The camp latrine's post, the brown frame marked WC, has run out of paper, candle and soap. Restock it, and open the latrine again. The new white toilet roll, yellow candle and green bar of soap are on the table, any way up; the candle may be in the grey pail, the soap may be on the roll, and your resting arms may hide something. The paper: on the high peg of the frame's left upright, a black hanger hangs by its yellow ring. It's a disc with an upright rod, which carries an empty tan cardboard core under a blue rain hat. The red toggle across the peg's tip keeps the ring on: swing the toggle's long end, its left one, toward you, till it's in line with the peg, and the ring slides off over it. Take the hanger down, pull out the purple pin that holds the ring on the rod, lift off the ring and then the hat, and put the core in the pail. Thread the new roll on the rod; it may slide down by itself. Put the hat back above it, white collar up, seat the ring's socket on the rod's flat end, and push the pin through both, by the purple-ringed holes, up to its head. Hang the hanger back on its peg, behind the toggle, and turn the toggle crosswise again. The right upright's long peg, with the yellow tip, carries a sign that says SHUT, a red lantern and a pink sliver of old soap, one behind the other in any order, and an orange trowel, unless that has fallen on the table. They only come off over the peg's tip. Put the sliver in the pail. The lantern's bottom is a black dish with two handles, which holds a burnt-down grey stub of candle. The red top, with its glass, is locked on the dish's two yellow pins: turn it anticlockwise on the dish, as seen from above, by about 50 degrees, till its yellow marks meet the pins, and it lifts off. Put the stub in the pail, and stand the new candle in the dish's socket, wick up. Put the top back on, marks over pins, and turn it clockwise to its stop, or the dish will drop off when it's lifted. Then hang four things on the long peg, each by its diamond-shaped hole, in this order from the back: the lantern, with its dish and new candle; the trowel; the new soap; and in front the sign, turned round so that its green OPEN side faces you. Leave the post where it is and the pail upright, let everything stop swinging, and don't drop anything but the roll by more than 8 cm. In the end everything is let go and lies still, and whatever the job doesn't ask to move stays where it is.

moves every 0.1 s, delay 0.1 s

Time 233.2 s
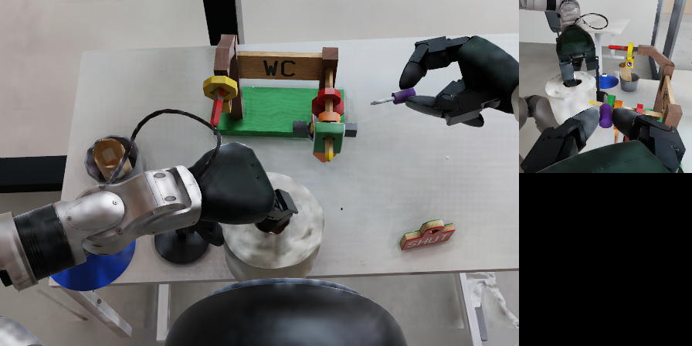C563 R538643345406525478478502598012e567617287 L489659311501597476597505526039e430617282

L469473482500499498490
L473471480499500497490
L476468480499500497490
L477465481499499497490
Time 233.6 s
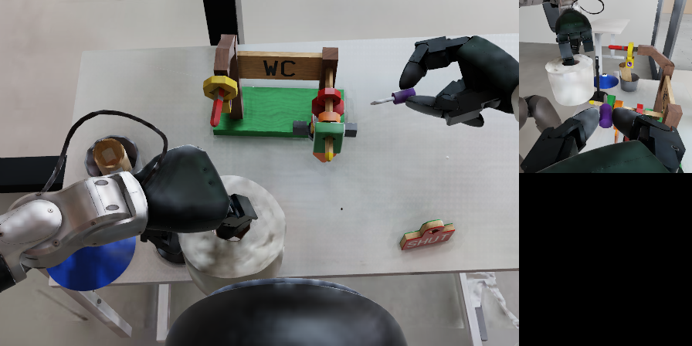C563 R538643345406525478478502598012e567617287 L477651306501597477596505528039e423608271

L483462484499499497490
L487459486499499497490
L492457491498498497490
L492456494498496497490
